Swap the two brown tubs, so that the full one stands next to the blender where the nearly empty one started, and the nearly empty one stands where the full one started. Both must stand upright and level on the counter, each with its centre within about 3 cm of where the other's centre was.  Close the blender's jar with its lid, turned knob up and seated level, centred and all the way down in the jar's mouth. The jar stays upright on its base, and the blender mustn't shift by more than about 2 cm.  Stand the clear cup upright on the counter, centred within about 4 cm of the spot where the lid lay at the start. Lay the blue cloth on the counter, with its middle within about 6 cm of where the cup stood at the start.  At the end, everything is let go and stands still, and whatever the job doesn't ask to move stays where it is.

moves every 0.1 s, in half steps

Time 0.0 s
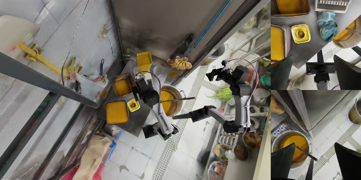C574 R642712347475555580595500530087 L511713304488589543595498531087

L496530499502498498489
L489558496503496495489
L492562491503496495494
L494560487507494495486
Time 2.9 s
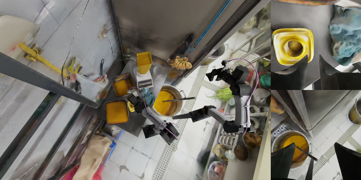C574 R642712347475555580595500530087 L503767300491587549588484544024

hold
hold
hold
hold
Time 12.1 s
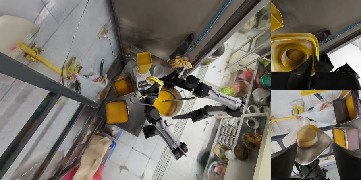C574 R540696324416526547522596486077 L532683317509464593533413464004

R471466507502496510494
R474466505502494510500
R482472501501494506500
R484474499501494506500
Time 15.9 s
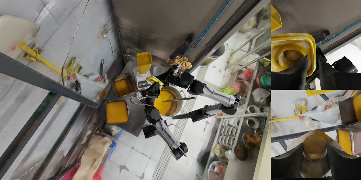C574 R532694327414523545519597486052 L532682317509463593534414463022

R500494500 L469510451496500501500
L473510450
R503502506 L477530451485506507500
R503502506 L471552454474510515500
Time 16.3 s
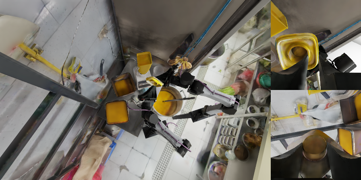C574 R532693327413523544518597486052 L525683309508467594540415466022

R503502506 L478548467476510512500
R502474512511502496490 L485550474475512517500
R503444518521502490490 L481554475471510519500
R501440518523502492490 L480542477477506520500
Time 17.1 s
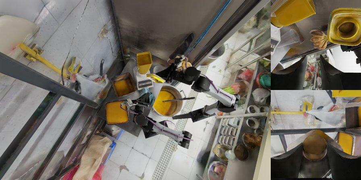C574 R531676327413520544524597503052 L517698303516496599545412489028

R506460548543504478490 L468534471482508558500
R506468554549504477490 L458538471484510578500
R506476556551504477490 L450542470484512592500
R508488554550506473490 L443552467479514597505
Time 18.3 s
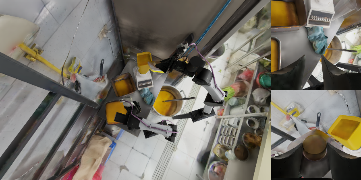C574 R532663342416509553548557567052 L498722289509554584593464513035

R506524554550504473490 L444564459459502542505
R506542554550504471490 L448568457458500538505
R511556551547504467490 L454572457458502536500
R522556541546504471490 L460570458461502531500
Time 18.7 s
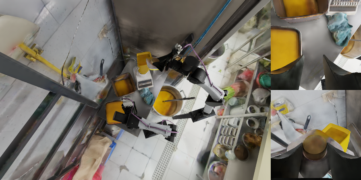C574 R529670349416506555553533578052 L489731284497569572598488516041

R530546531542502476490 L467560461465502529500
R533542523535502480490 L472546466470500526500
R529530517526502485490 L483530475479500518500
R523528516518502489490 L488524478482498515500
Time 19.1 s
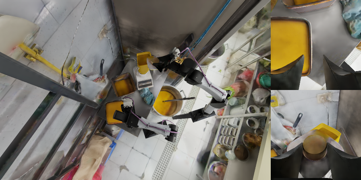C574 R530676352417504556555515582052 L484738281489577563599501515041

R521526515514500489490 L491520481486500513500
R523524512513500492490 L493520483488500510500
R522520510513500494490 L493516485490500510500
R522516508511502494490 L494516489492498510500
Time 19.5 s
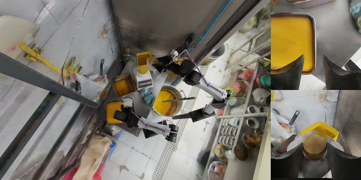C574 R530681353417503555555507583052 L482740279486580559599507515041

R522514508509502494490 L496514489491498508500
R522514510509502494490 L498514488491498508500
R522514510509502494490 L496512489491498508500
R522510508506502497490 L501510492493500505500
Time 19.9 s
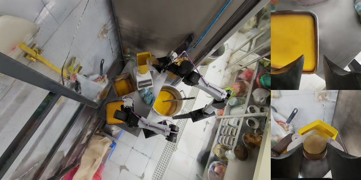C574 R530683354417503555555503583052 L481742278483581556598510514041

R521504506 L503506493
R521500504 L503506495
R523496504 L503506495
R523496504 L503504495
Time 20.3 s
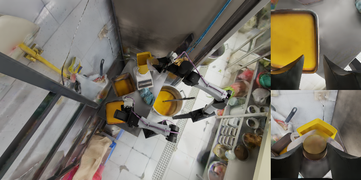C574 R531684354417503556556502583052 L481742278483582555598511514041

R517496505 L503502495
R509498503
R502504502
R500508500
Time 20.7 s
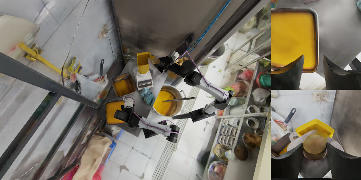C574 R533683355417502556556502583052 L481742277482582554598512514041

R500504500
hold
hold
hold
R474496515 L497524509
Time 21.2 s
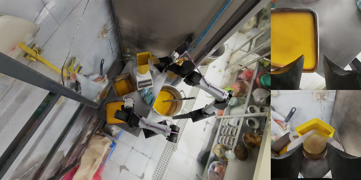C574 R533684355417503556556502583052 L481743277482582554598512514041

R449492532502500500490 L497548515
R450494529 L502544510
R437516536 L503546508499496494500
R430524539499500494490 L498548511
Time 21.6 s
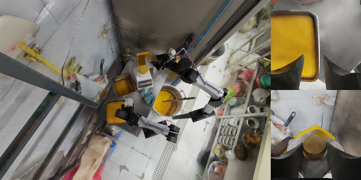C574 R526680359417501556556501583052 L480750280481581555598515512041

R439516533 L501544508499496494500
R444524530 L505540505499496492489
R448522528 L499538508499496494489
R457516520 L501534504499496494494
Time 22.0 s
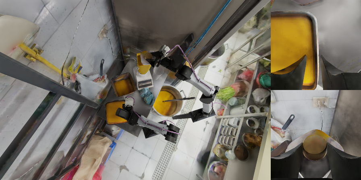C574 R519681364417501556556500583052 L480755281480581556598515513030

R461528519 L504526501499496492500
R462532517 L502516500499496492500
R464532517 L500512500499496494500
R472538511 L500512500499496494500
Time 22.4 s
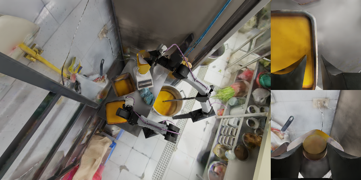C574 R516682366417500556556500583052 L480757282480581555598515514030

R477542508 L500512500499498494500
R481542505 L502510500497498494500
R482552503495500495490 L502506500
R488546500495500495490
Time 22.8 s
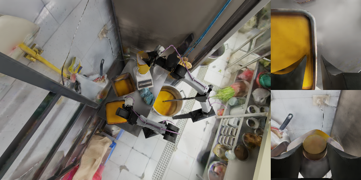C574 R513688367417502556556500583052 L480758282481582555598513514030

R493528497
R499504494
R501500492
R501500492
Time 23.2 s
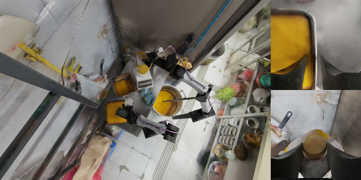C574 R513690368417502556556500583052 L480758281482582554598513515030

R499500492
R499502494
R499500494
R499500494
R499500496
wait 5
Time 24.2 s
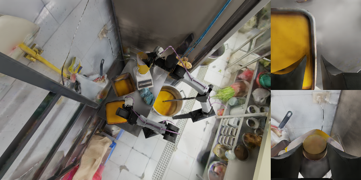C574 R513690367417502556556500583052 L481758281482582554598512514030

hold
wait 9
R500500500500500500525 L498498500500500502470
R500500500500500500525 L498498500500500500470
R500500500500500500521 L498500500500500500488
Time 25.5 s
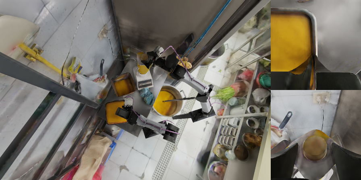C574 R514689367417502556556501583075 L480758281481582554598513515005

hold
R496508501
R496508501
R496508503
R498508502 L508498501
R498508502 L514498499
R522502486 L524498500502502500496
R545494470 L535496500
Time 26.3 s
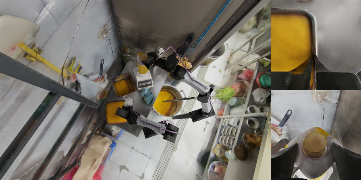C574 R515691366417504556556501583076 L480758281481582554598513515005

R551478466 L536496500
R560472461 L545494500502504500496
R562480460 L549494503
R569490455 L554492505
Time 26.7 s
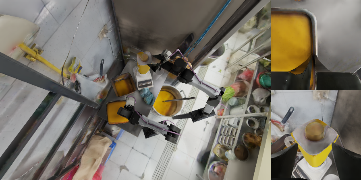C574 R524688360417504556556501583076 L483758281480583553598514514005

R549488469 L547492504506504499496
R551488468502500502508 L548492506508502497496
R557498467502502502508 L552490509508502497496
R569508463502504500505 L559490510508500497496
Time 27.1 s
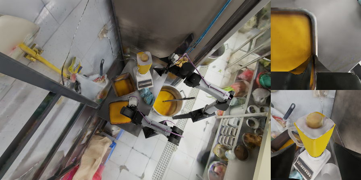C574 R534688354417504556556501583083 L487758281481583552598515513006

R554498474 L551490511508500499496
R556504482502506500500 L551490513510500498496
R563518487500510498500 L551490513510500498496
R573532487497512496500 L555490514510498498496
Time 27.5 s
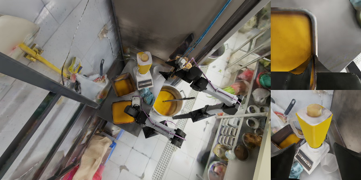C574 R544689347417505556556501583084 L493758281481584551598515513005

R558520494500512500500 L548490516509498496496
R561520501500514500500 L548490518509498496496
R566532506498518498500 L548488520509496496496
R576542507495520497500 L553488521512496498496
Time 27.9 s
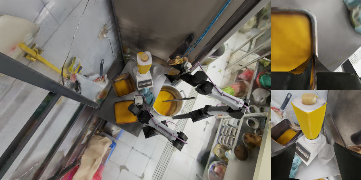C574 R556695344421507560561501580084 L499758282479585549598515515005

R560530507498516498500 L546488520513496496496
R561528509498518498500 L544488521514494498496
R565536511498518498500 L543488525512492498496
R573548511495522497500 L547488526512492498496
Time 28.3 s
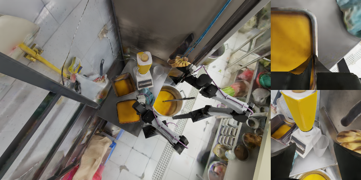C574 R566700343424509565565501576084 L504758283478585548597516517005

R557536512496518499500 L539488524513492496496
R557534512496518499500 L539486525513492496496
R565542511495520497500 L540486529514490498496
R575552509495522495500 L542486533514486498496
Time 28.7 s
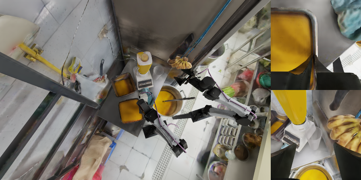C574 R576706342430512570571502571084 L509758285476585547596516521006

R559540510495518497500 L536486528513488496495
R559542512495518495500 L534486530515486495495
R565550511493518493500 L533484535514486498496
R574560507493520493500 L535484538514482498495
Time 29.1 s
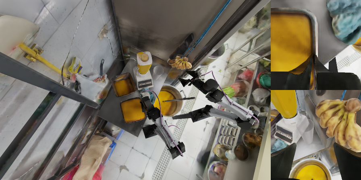C574 R588712342436514576577502564084 L514758289472585545595517527006

R558544508495516495500 L531484535515484495495
R558544508495516495500 L527484538515482495495
R562550507493518493500 L526482542515480495495
R572560505490518492500 L529482548515478495495
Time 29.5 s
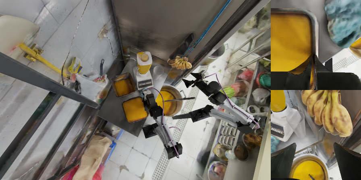C574 R599719342443517581582502557084 L517757292467584542592519533006

R556546506493514495500 L524482544515482493495
R556546504493514495500 L525480548517480493495
R557552502493514493500 L526480552517478493495
R561554499493514493500 L528480554517478493495
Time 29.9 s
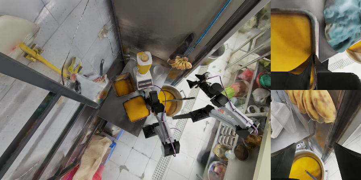C574 R610725342452520586587502548084 L519757295463584539589520541006

R549546501493510495500 L526480552517480493495
R539540501493506495500 L523478551519480493495
R531536501493504495500 L521478549519482495495
R524532500495502495500 L519478547519484495495
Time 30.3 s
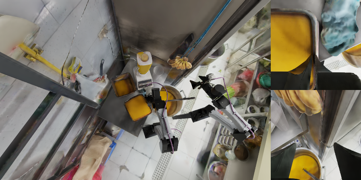C574 R617729341457521588590503543084 L521757298460584536585521548006

R518530499495500493500 L516480544519486495495
R516528499495500493500 L516480542517488495495
R514524501495500493500 L513480540517488495495
R513524502497500494500 L513478540517488495495
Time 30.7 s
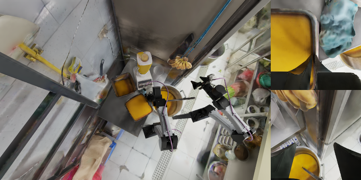C574 R621731341460522589591503541084 L522757301458584534583520553006

R513524502497500494500 L513478540517490495495
R513524502497500492500 L513478540518490497495
R511518502497498492500 L513478536518492497495
R504516501497498494500 L512478534518494497495
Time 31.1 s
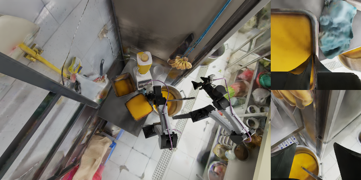C574 R623733341461523589592503539084 L523757302457584532581521555006

R500514502497496494500 L510480533518496497495
R498514502497496494500 L510478533518496497495
R500514502497498494500 L510478531517496495495
R500514502497498494500 L510480531517496495495
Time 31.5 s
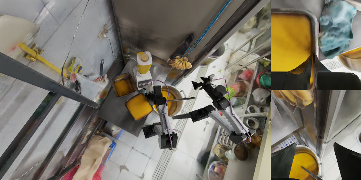C574 R623733341460523589592503540084 L523757302456584532581521555006

R500512502497498494500 L510478531518496497495
R500510502 L510478531517496495495
R500508502 L510478531517496495495
L510478531517496495495
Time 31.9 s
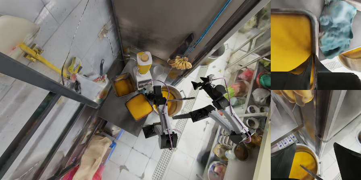C574 R623735341460525588591501541084 L523757302456584532581521555006

L510478531518496497495
L510478533518496497495
L510480531517496495495
L505490515510498498495
L500500500500500500495
L500500500500500500529
L500500502502500500529
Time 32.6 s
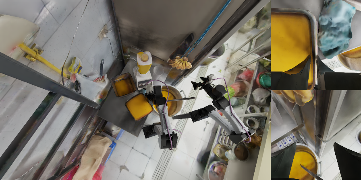C574 R623735341460525588591501541084 L523757302458585532581520555023

L500500502502500500521
hold
hold
L496498501
L496464501
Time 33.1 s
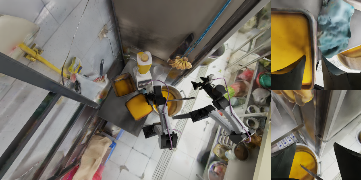C574 R623735341460525588591501541084 L523757302458585532582519554034

L496432501
L466416514508502501500
L438422527516504499500
L417454523514508498500
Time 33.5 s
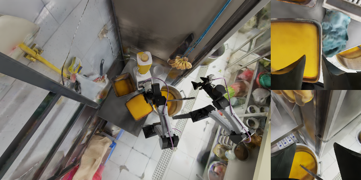C574 R623735341460525588591501541084 L520746304458584536581517556034

L415480523514512498500
L419496523511518496500
L448502513505518495500
L450504515505518495505
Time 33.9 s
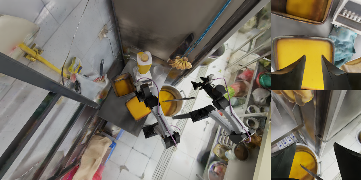C574 R623735341460525588591501541084 L505743308460580544583511555035

L441500525511518494505
L422496528513514496500
L447498520509514496500
L447496522511516496500
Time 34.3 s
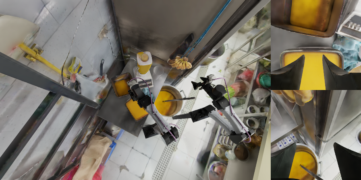C574 R623735341460525588591501541084 L494744311464579550585506553038

L438494525515516495500
L420492529517514495500
L447496520513512496500
L447496522513514496500
